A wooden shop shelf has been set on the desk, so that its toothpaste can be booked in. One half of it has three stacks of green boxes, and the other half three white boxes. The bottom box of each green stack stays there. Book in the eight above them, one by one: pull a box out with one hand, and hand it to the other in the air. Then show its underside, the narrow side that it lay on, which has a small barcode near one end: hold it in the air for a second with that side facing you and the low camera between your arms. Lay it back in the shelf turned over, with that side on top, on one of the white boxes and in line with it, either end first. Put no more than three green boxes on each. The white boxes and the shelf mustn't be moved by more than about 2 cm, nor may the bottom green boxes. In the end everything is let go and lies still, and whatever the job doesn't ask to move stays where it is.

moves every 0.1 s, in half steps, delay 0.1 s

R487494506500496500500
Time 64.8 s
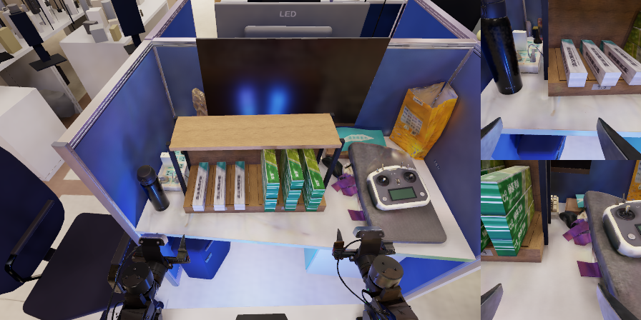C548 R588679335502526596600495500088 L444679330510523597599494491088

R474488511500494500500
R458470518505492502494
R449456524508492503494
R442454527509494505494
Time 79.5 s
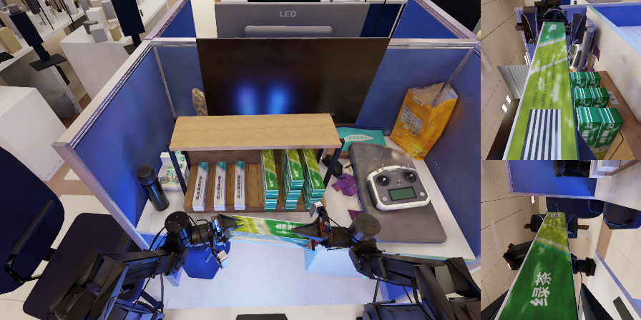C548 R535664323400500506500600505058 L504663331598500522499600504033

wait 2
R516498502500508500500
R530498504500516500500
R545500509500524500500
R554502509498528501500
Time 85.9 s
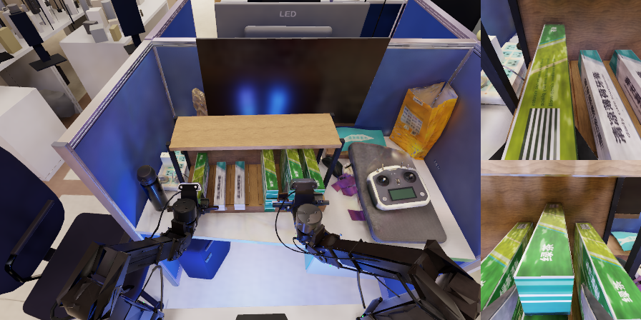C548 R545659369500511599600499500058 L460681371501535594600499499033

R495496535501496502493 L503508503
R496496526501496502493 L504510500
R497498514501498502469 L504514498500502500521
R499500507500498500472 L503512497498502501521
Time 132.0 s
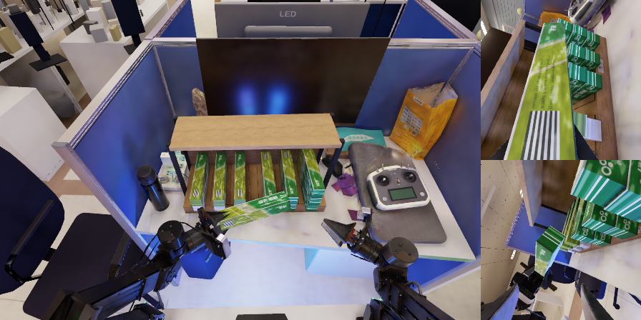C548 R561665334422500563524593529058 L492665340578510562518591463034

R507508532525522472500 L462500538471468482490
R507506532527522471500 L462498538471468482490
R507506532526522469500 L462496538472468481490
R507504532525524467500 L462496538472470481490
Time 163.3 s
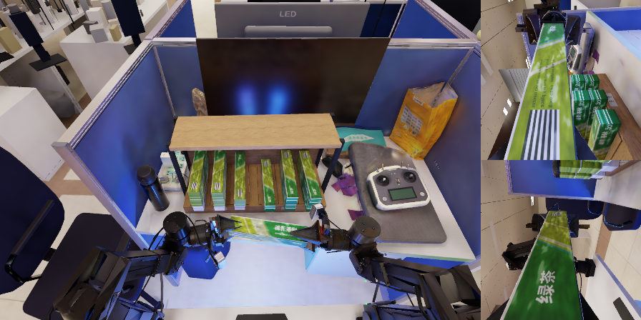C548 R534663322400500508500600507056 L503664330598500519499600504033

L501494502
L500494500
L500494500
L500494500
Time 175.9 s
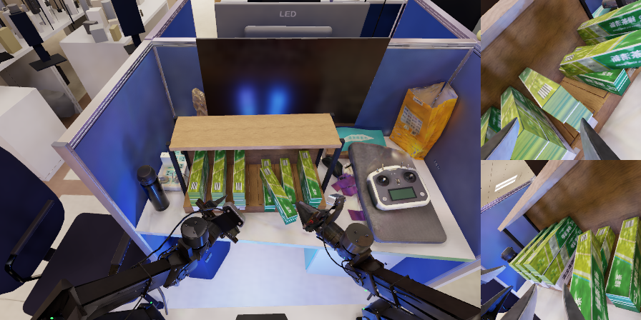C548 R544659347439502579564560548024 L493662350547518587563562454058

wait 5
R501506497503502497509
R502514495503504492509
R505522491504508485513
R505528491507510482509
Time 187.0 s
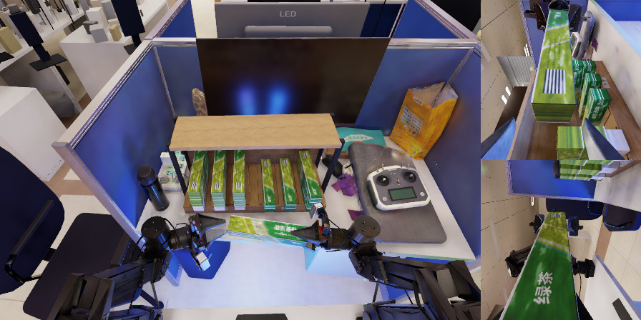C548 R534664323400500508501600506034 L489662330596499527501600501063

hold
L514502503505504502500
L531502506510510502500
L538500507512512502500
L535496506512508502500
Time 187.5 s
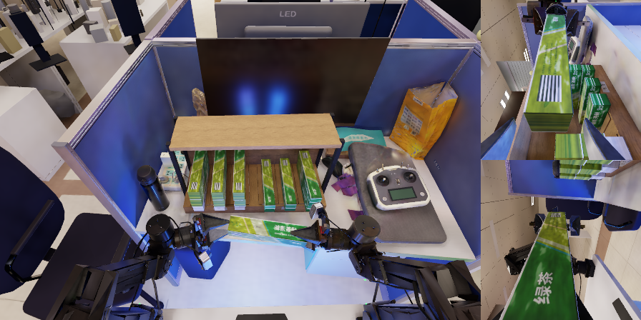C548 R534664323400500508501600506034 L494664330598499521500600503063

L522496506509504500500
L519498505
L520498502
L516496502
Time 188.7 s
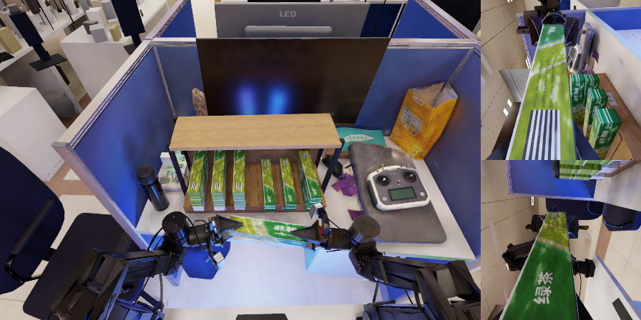C548 R535664323400500508501600506034 L502664330598499519500600506035

L503498503502498499466
R499500498501500502526 L503498503502498499466
R499500498501500502526 L503498503502498499466
R499500498500500500517 L501496502
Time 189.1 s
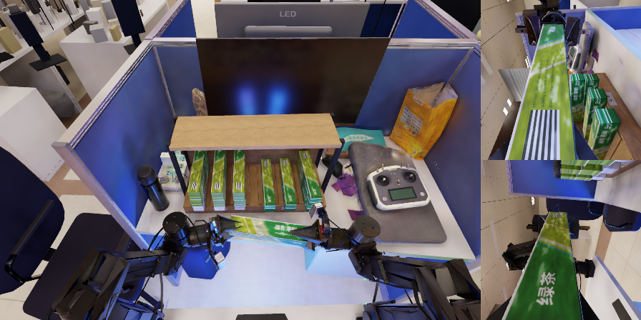C548 R534663323400499508500600508056 L503664330598500519499600505034

R500506500 L501494502
R500506500 L500494500
L500494500
L500496500
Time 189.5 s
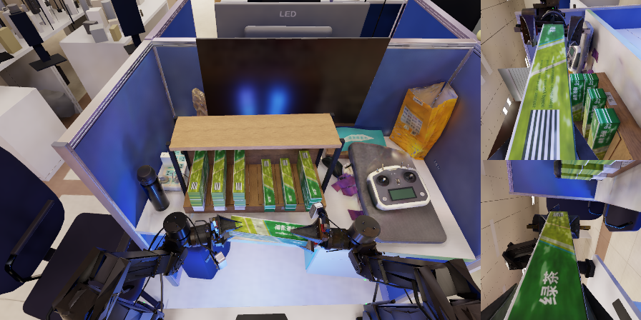C548 R534664323400500508500600507058 L503664330598500520499600506034

hold
hold
hold
hold
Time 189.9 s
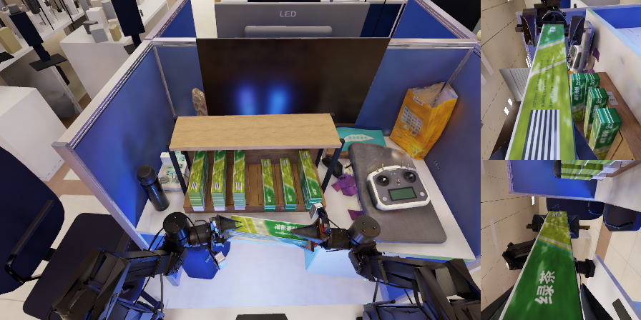C548 R534664323400500508500600507058 L503664330598499520500600506034

R514500503500508500500
R528500505501516502500
R545498509501524502500
R555494511502528504500
R557494510502530504500
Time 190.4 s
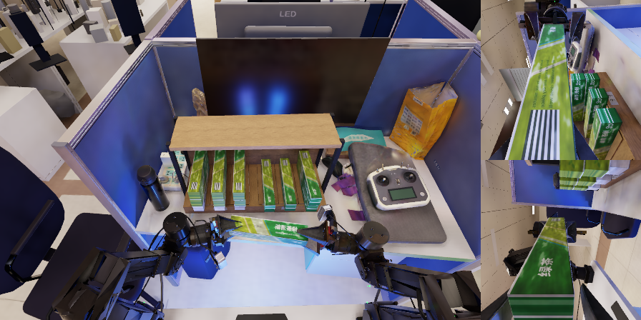C548 R542664324402499521500600506058 L503664330598499520500600506034

R554494509501528502500
R549494512503526501500 L498498505494492501490
R544500516503524501500 L497496508485486500490
R537500521507522497500 L493498514475478498490
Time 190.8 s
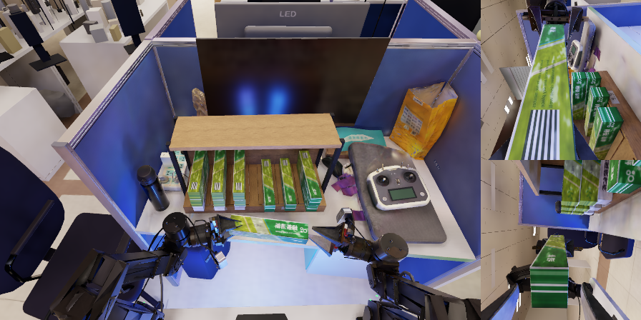C548 R552664326408498539501600508058 L503662331597499524500600504034

R534496522513520494500 L490502517468474496490
R529502527514522492500 L488498523465470495490
R526504530518524490500 L486496523465468494490
R524506531519524488500 L485496526465468494490
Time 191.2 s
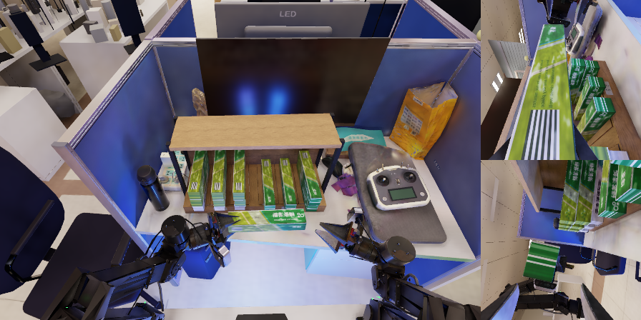C548 R557664330413498550507599516058 L501660334591502541504599486034

R522506532520524485500 L485496526466468491490
R518508531521524482500 L484492529467468488490
R515510535524524479500 L482484529468468488490
R512510534525522476500 L479482533468468486490
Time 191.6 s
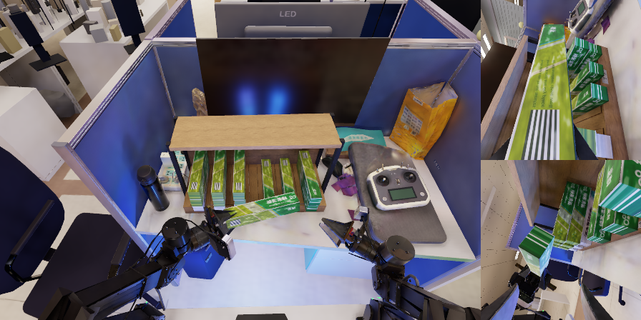C548 R560666336421500562520595526058 L498659339581507558515594468034

R511510535524524474500 L479484533469468485490
R509510535525524472500 L479486533469468485490
R509510535524524470500 L479484533471470482490
R508510534526524469500 L479482533472470481490
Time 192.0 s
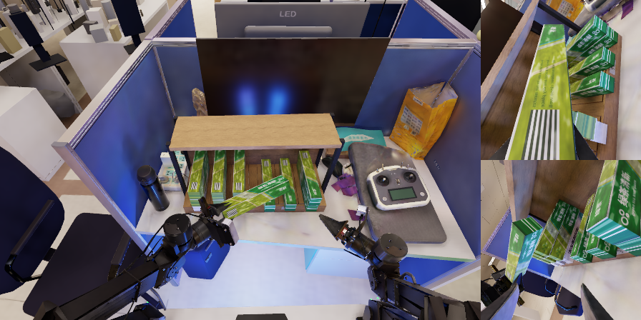C548 R561669341431503572539585534058 L494657345569513571530584455034

R506510534525524467500 L479482533473468479490
R505508533524524465500 L478484534475468478490
R506508530524526465500 L478484534475468478490
R506508530523526464500 L478488536475470478490
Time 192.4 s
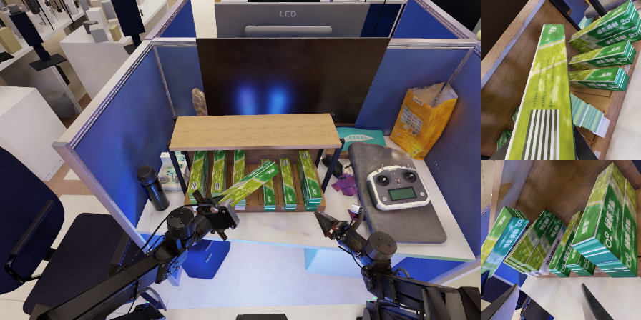C548 R561673347442507581561570537058 L490654350555518581550571450034

R508506529523526464500 L479490533476470475490
R507506527522526464500 L479494533478468475490
R509502526522526464500 L479494533478468475490
R510500524520526465500 L479494533480468474490
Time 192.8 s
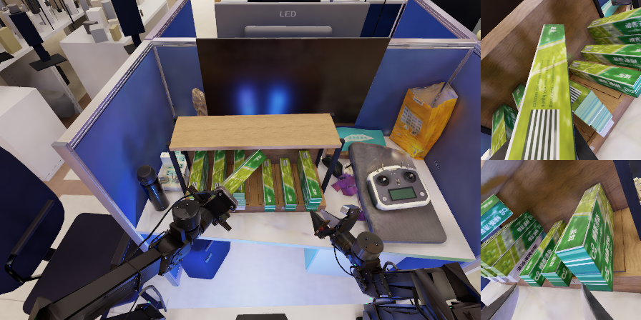C548 R562677351456511589580550533058 L486654356541525588569555452034

R510500522518528466500 L479496533482468473490
R508502518516528467500 L481498532484468472490
R510502518514526468500 L482496529485468471490
R511500515511524471500 L483496527488468468490
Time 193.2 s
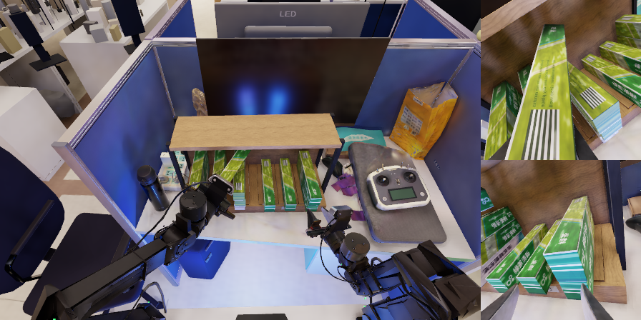C548 R562680354473512595593527523058 L483654362527530592585537463034

R510500513510524474500 L483498525489468470490
R508496509509516485500 L488496518494478481490
R508494508508514488500 L489496516496478480490
R505494507508514488500 L491496515495478478490
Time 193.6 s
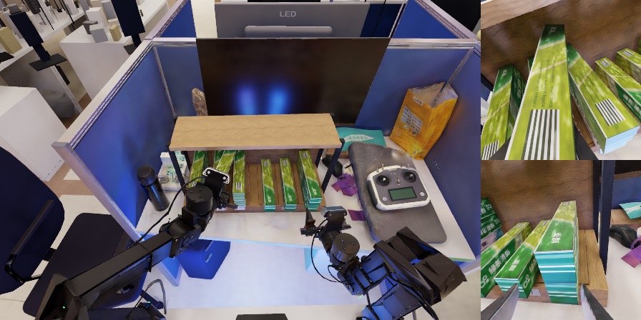C548 R563681356484512598598513514058 L481655365517532593594522475034

R507498506506514489500 L490496513496480480490
R507498506504512489500 L489496514498478479490
R504496505504512489500 L489498516497476477490
R503496503505510491500 L490496513499480483490
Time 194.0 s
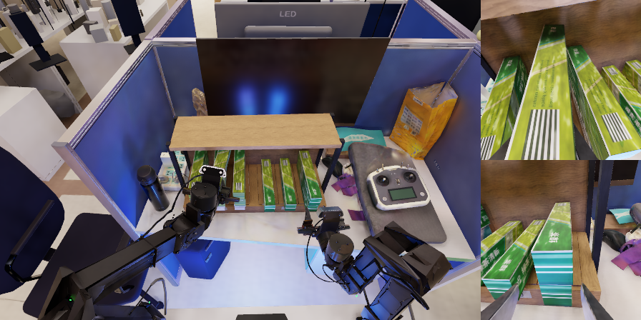C548 R563682356492511599600504508058 L480656367509534594599508488034

R505498502504510494500 L491496510500482485490
R506496504504508494500 L491496510500482485490
R505494502503506497500 L492496508500486489490
R503494501 L493496503500492496490
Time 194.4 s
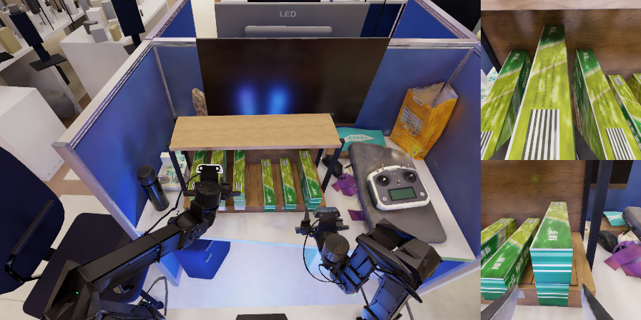C548 R564683357497511599600499503058 L479656369503534594600499498034

R501494502 L496494502
R503494501 L497494503
R503494501 L497494503
R503496501 L497494503
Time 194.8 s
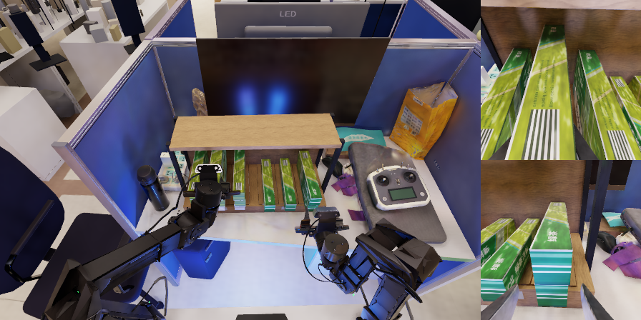C548 R564682357497511599600499503058 L479656369502535594600498498034

R502496499 L496496502
hold
hold
hold
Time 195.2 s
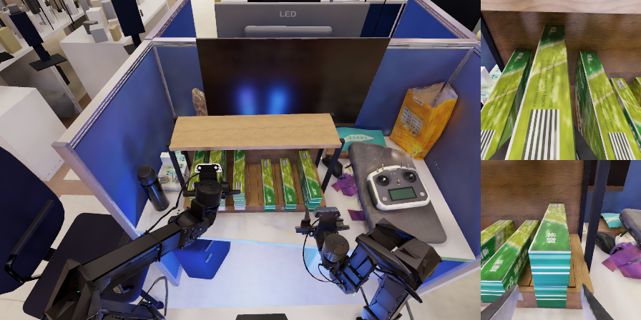C548 R564682357498510599600499502058 L478655369501534594600498499034

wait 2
R498500516 L502504504
R498498531 L503508507500498500490
R498502546 L503510507
R494508553 L501510506
R494510551 L502508504
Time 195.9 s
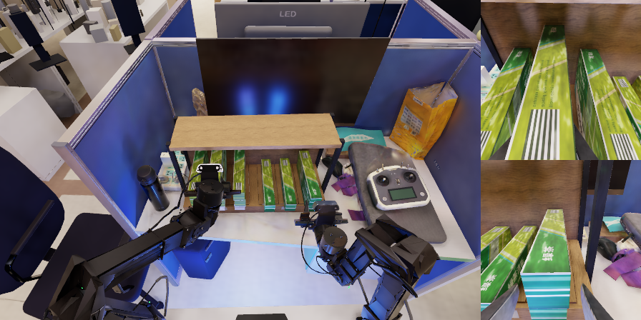C548 R564681365499508600600500501058 L479657370501534594600499500034

R496510545 L500510500
R496508532497498497493 L499510498500498500520
R497508523497498497493 L500508500500498500520
R495508513498498496469 L499506498500498500517
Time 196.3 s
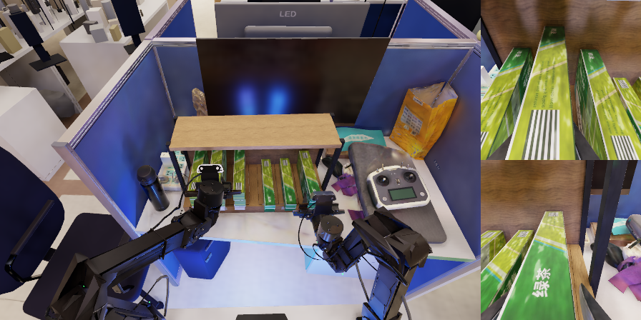C548 R564681372499509600600500501052 L479657371499532595600498501050

R494508507498498496472 L501512497
R497504503499498498485 L502510488494502502500
R499502503497498499491 L502504480494502502500
R498496501497498499492 L502490469
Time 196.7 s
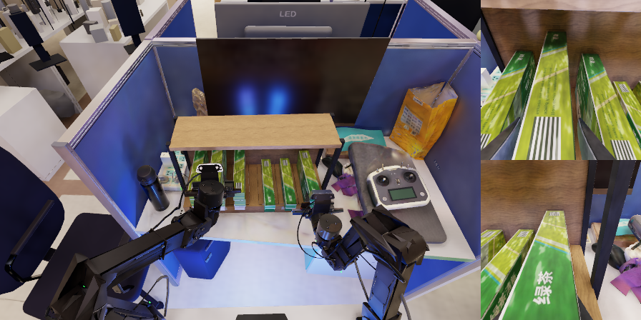C548 R564682372499509600600499502034 L479656370500532595600498501053

R497492499497498499492 L500484465
R497492499 L500492474
R499490498 L499492478
R499486498 L500492480
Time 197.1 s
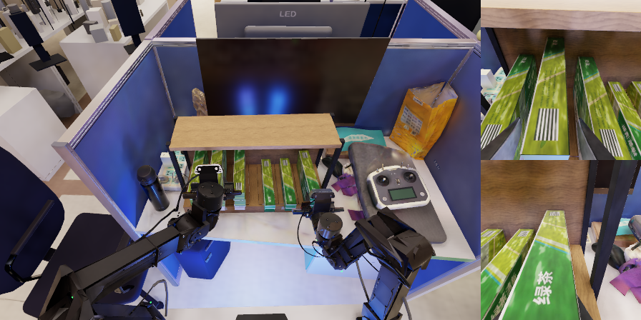C548 R564681372498511599600499502033 L479651365500532595600498501053

R499484498 L498490481
R499484498 L497494484
R499484498 L499498487
R497484499 L502498488
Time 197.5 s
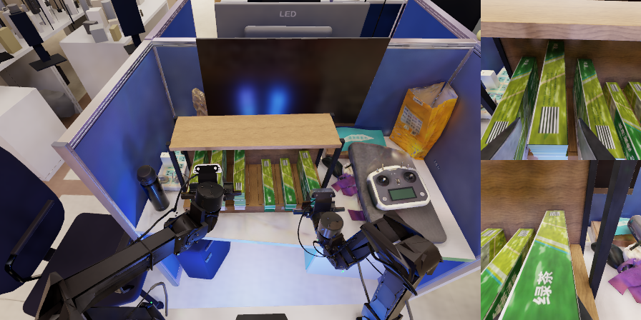C548 R564680372498512599600498502033 L479647363499532595600498501053

R497482499 L499498487
R497480497505500502490 L499498487
R497480499505500502490 L498500490
R498482501505500502490 L499506494
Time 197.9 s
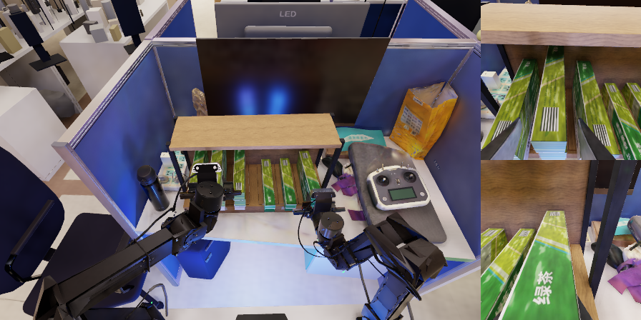C548 R564679371498513599600498503033 L479645361500532595600498501053

R501486502505500502490 L500510496
R501486502505500502490 L500512496
R499484503506500504490 L500510496
R499484503506500504490 L500510496
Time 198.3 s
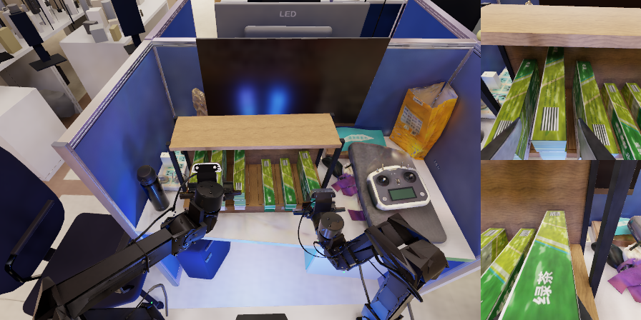C548 R564679371498513599600498503033 L479645361499533595600498501053

R499484503505500502490 L501508497
R501488502 L499506498
R499492503 L499504498
hold
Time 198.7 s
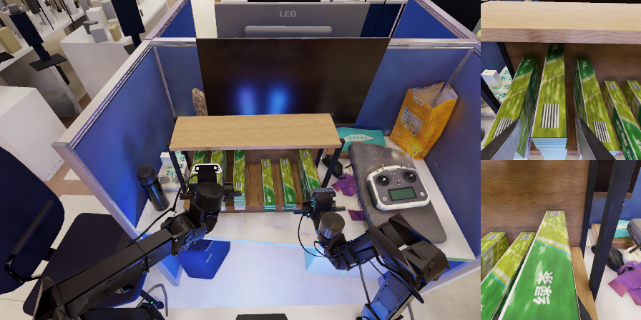C548 R564678371498511599600499503033 L479646361499533594600499501053

hold
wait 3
R498496494501496506490 L502502499501508506500
R493492490500490511490 L503502497504516514500
R488490481498484516490 L507502495508524523500
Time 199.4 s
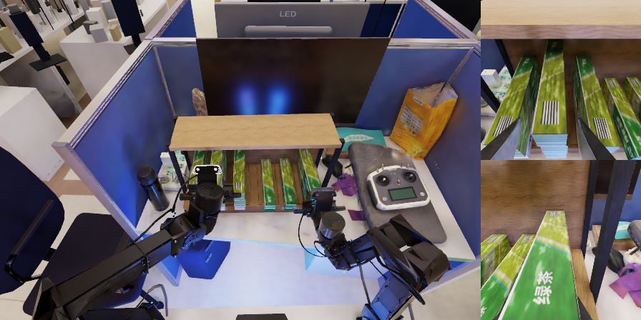C548 R563676370495509599600501505033 L479647360502534594600502497053

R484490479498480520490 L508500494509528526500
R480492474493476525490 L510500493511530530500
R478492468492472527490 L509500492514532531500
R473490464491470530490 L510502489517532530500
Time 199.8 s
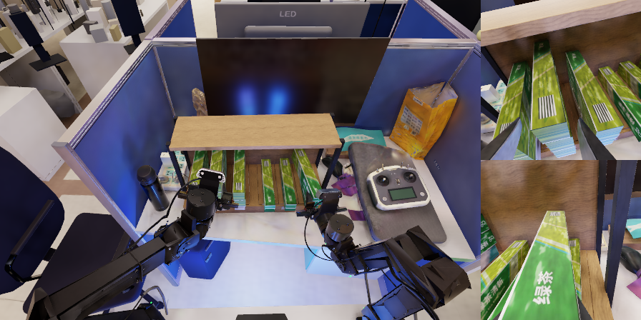C548 R560671366480507598597516519037 L480649358514531594596520479053

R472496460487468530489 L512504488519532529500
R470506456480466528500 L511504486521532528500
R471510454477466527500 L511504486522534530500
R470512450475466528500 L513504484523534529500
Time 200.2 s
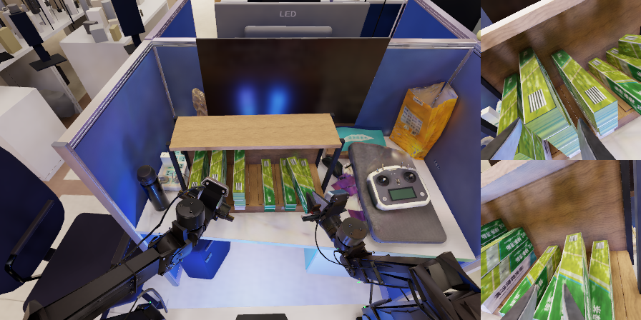C548 R555665359460503591586536537024 L481652355528525593585540464053

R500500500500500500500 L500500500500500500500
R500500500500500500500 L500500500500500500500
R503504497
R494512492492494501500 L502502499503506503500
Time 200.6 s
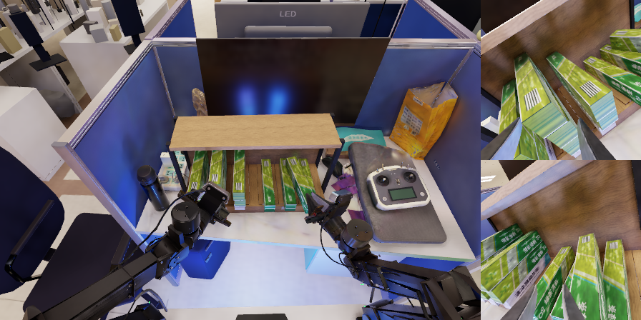C548 R554661357455498589582539542024 L481653354531525592581544461053

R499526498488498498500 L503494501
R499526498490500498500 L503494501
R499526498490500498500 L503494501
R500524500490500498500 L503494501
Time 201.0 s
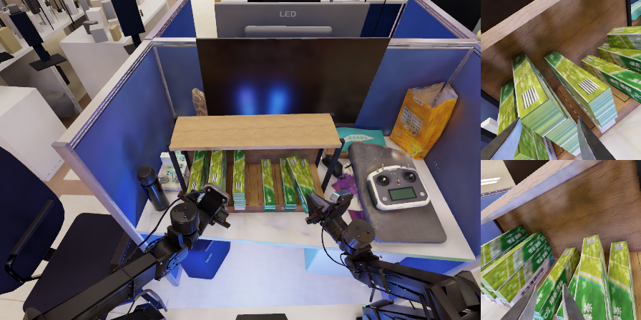C548 R554661356455499589582540542024 L481653354532524592581544461053

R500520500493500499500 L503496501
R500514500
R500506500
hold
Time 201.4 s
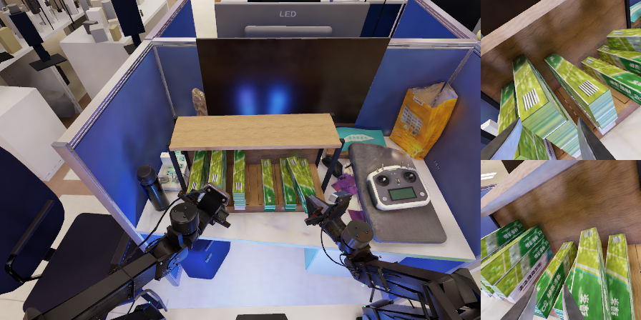C548 R554664356455502589582541541024 L481652354532523592581544461053

hold
R505502491500502496509
R510504483502506490509
R515512474502510484513
R518520471502512480509
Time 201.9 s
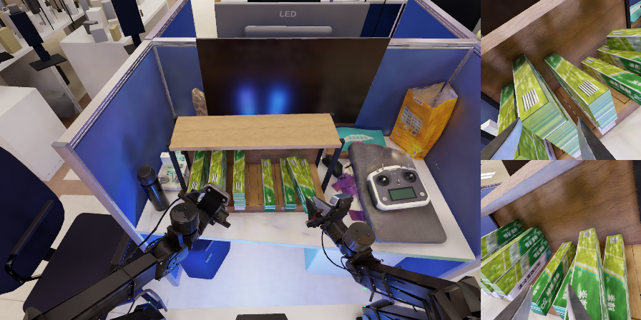C548 R556664353457503590584537539036 L481652354532523592581544461053

R520528472500514476513
R520534476500514474510
R519538483497514473514
R515540489495512474509
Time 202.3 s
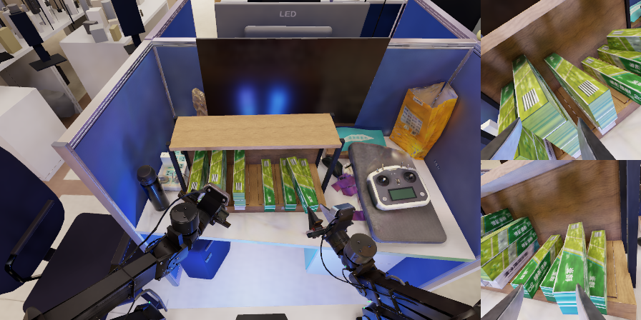C548 R559669348465508593592524532054 L481652354532523592581544461053

R511538495495512474505
R508536499493512475500
R506520499497508482500
R505520502495506485500
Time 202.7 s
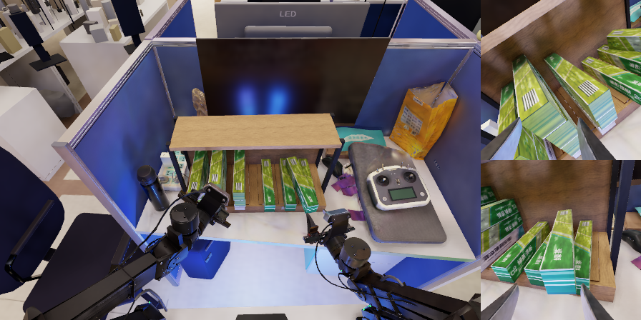C548 R561675348473515595596512525058 L481652354532523592581544461053

R503520503495506485500
R503516501495506489500
R503512503496504491500
R502514504495504489500
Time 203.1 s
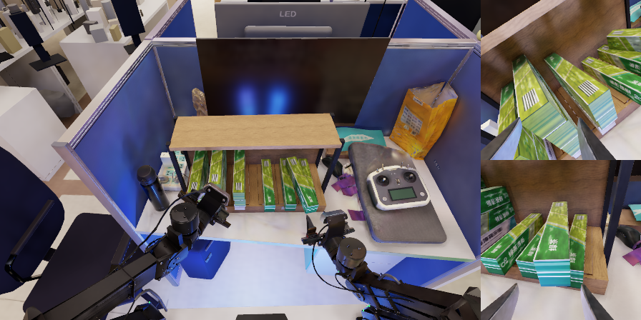C548 R561678348477519595597506523058 L481652354532523592581544461053

R502514504497504488500
R501514502495504489500
R501512502496504491500
R501510502498502494500
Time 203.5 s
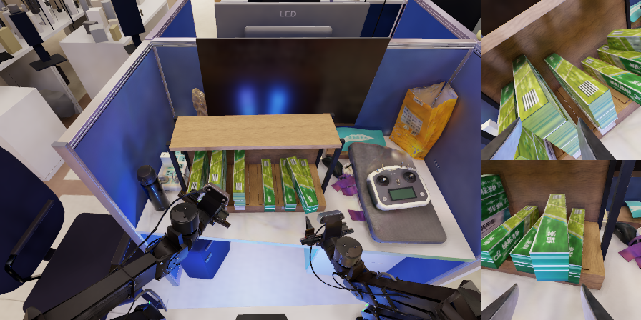C548 R561681348480523595598501521058 L481652354532523592581544461053

R501506502
hold
hold
hold
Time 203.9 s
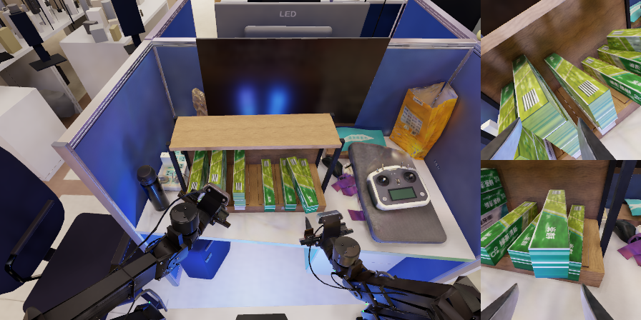C548 R561682348480525595598500520058 L481652354532523592581544461053

R496498517511500500500
R493498534520502502500
R487488549525500507500
R482476560527500508500
R489480540518498505500
